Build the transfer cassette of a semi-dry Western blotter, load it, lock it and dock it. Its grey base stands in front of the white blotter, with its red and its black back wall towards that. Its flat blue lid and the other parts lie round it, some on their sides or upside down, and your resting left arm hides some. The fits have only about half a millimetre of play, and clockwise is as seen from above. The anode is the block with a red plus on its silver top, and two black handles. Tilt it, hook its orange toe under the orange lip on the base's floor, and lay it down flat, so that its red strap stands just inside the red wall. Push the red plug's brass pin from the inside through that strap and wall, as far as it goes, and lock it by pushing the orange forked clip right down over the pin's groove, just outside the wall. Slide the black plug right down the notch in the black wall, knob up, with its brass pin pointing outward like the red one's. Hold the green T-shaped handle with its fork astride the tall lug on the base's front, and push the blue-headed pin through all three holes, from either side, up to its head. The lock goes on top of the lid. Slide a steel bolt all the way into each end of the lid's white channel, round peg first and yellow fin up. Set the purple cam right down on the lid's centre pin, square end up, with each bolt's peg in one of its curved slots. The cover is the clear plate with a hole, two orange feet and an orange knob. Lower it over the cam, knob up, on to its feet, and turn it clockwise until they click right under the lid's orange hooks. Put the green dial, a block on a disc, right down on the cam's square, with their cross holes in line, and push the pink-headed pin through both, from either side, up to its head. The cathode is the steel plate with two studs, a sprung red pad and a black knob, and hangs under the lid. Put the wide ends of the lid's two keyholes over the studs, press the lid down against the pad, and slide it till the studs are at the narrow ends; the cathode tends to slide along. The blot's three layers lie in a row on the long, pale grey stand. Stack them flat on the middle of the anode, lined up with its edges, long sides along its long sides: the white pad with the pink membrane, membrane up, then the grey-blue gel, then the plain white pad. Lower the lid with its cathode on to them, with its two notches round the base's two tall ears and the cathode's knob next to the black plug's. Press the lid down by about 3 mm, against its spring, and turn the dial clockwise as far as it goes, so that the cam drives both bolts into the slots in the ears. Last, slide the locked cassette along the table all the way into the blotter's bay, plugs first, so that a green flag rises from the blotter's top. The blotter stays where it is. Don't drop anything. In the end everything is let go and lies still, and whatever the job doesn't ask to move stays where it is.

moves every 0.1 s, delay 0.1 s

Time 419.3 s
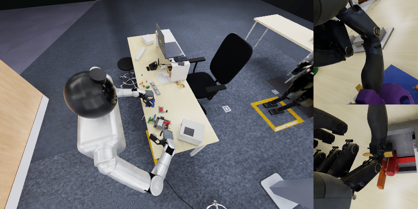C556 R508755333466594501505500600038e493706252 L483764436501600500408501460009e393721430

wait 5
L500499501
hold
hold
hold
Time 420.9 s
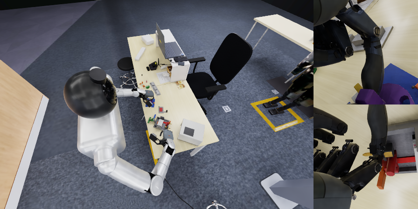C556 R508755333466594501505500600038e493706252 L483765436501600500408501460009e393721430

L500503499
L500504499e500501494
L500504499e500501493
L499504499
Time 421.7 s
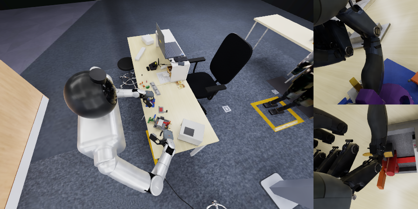C556 R508755333466594501505500600038e493706252 L483767436501600500408501461009e393721429

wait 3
L500500500500500500529
L500500500500500500529
L500500500500500500516
L500500500500500500506
hold
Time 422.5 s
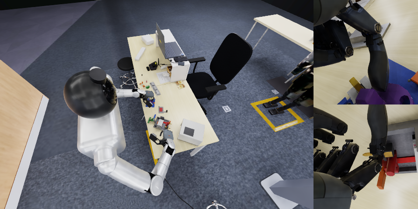C556 R508755333466594501505500600038e493706252 L483767436501600500408501461025e393721429

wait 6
L500489501
L499478501
L497481506499499501505
L494491511499499502505
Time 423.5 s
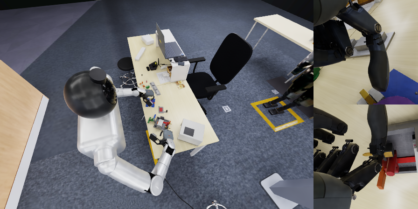C556 R508755333466594501505500600038e493706252 L483762437501600499408500460026e393721429

L493494513499499502500
L492494512499498503500
L493494512499498503500
L494495511498499502500
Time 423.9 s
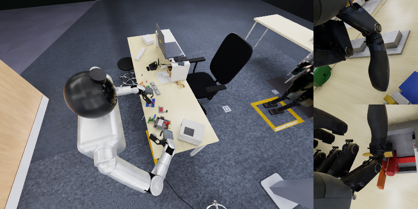C556 R508755333466594501505500600038e493706252 L480759441497600497409496458026e392721431

L494496512498499502500
L493496513499499503500e500500501
L493496513499499503500e500500500
L494496512498498502500
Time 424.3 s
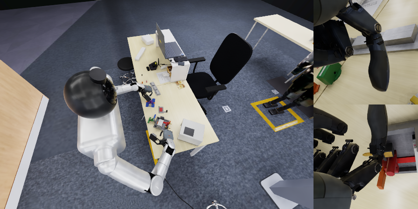C556 R508755333466594501505500600038e493706252 L477758446492600495410491457026e392720433

L494496512498498502500
L494495513499499502500
L496496510499499502500
L496496510499499502505
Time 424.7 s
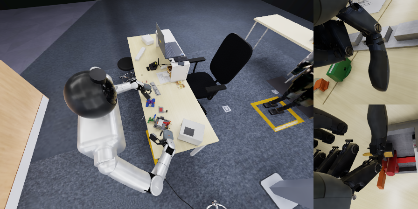C556 R508755333466594501505500600038e493706252 L475756451489599492412487455026e392720434

L495496512499499502505
L494496514499498502505
L494496513499498502500
L494496513498499503500
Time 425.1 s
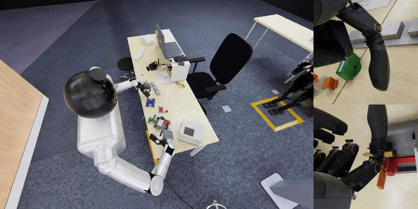C556 R508755333466594501505500600038e493706252 L472755455486598490413483454027e392719436

L493496513498499503500
L496497511
L495497510499499502505
L494497511499499503505
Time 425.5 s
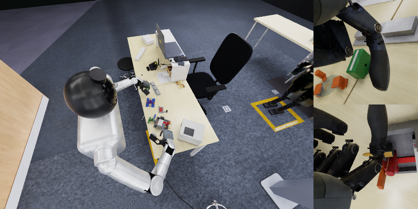C556 R508755333466594501505500600038e493706252 L470754460482598487415479453028e392718438

L494496514499498503500
L493496514498498503500e498495514
L494496514499498502500e497494515
L493497515500499503500
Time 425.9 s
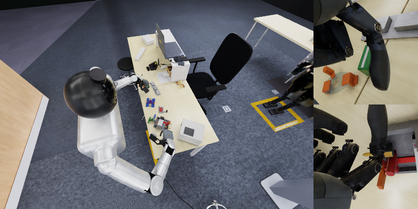C556 R508755333466594501505500600038e493706252 L467752464479596484417474451028e392717442

L495498509
L496497510499499502505
L494497511498499503505
L494496514499498503505
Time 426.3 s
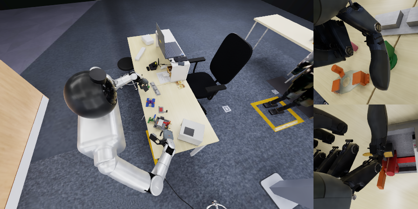C556 R508755333466594501505500600038e493706252 L465752469475595483418470451029e392716445

L494496514499498502500
L494496513498498502500e497493514
L493496513498499503500e497492515
L495497511
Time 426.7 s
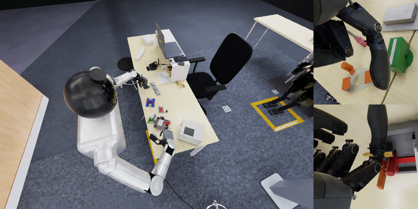C556 R508755333466594501505500600038e493706252 L462750474472594479421465449030e392714449

L496497510499499502505
L494497511498498503505
L493496514499498503500
L493496514499498502500e497491514
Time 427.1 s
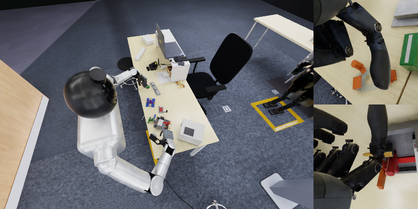C556 R508755333466594501505500600038e493706252 L459749478469592477423461449030e393712452

L494496513499499502500e496490515
L493497513500499503500
L495497510499499503500
L496497509
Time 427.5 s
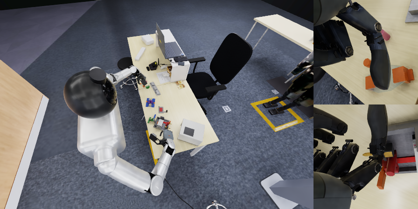C556 R508755333466594501505500600038e493706252 L457748483466591475426458448030e392709456

L496497509499499501500e497491512
L496498508499499502500e496490512
L495498509
L497498507500499501500
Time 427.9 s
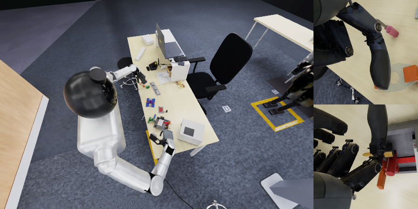C556 R508755333466594501505500600038e493706252 L455747486464589473427455448030e391706460

L497498506499499501500
L497498505
L498498505499500501500e496490511
L498498505e496489512
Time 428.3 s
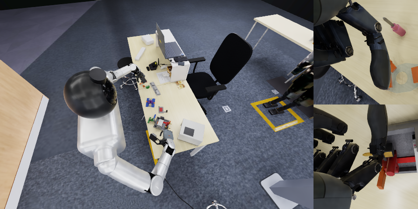C556 R508755333466594501505500600038e493706252 L454747487464589471428454448030e391705462

L497499507501499502500
L498499504
L499499502
L498499503e496489510
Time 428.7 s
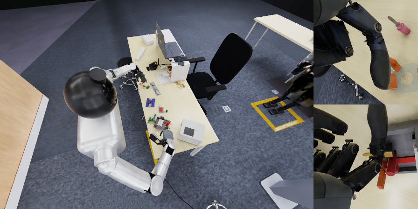C556 R508755333466594501505500600038e493706252 L453746489462588471430453447031e390702464

L498499504499500501500e495487512
L495500506
L498499504
L499499503500499501500
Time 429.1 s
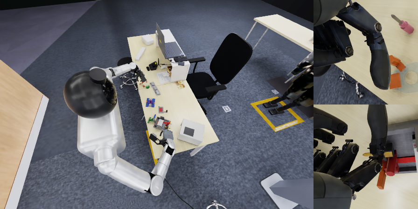C556 R508755333466594501505500600038e493706252 L452746490462587470430451448031e389699467

L499499503e497490509
L499499503e496487511
L496499506
L498499503
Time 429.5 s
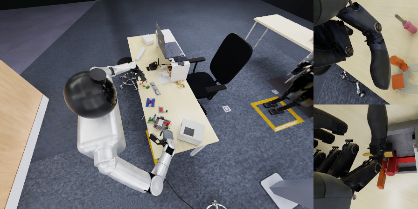C556 R508755333466594501505500600038e493706252 L452746492461587470431451447031e388696470

hold
Le499495504
Le500495504
hold
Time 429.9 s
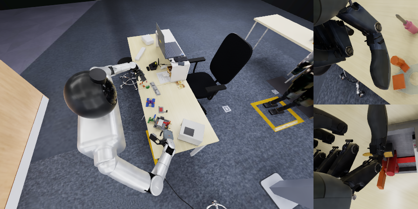C556 R508755333466594501505500600038e493706252 L452746492461587469431451447031e388695470

hold
hold
hold
L501504504501503497500
L503509508503505493500
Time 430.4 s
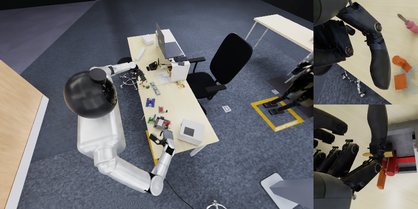C556 R508755333466594501505500600038e493706252 L452746492461587470431451447031e387695471

L501511509504506493500
L499508505503504496500
L499507506503504496500
L502510507504505493500
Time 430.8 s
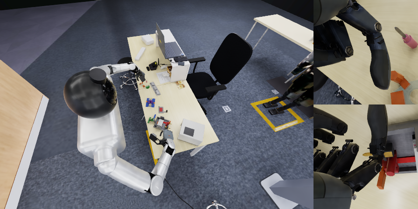C556 R508755333466594501505500600038e493706252 L453749496469592477422462450031e385693472

L501512509504506493500
L499508505502504496500
L499507506503504496500
L501509507504506493500
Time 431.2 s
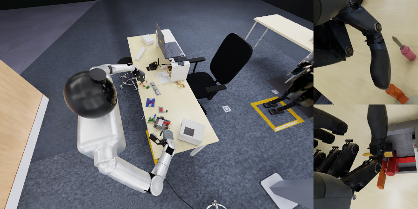C556 R508755333466594501505500600038e493706252 L455752499477596484416472454031e384692472

L501512508504506492500
L500508505502503496500
L500508504502503496500
L502509505503506493500
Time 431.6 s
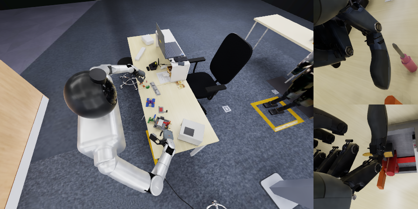C556 R508755333466594501505500600038e493706252 L455755502485598491410483459031e383692472

L501510505503506494500
L501509505502504495500
L503508504502503496500
L502508502502503497500
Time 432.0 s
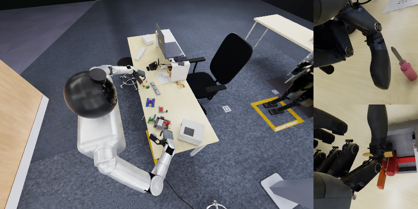C556 R508755333466594501505500600038e493706252 L456759505493600496407492465031e384693471

L502507501501503496500
L502507502501502497500
L502507502501502497500
L502506501501502497500
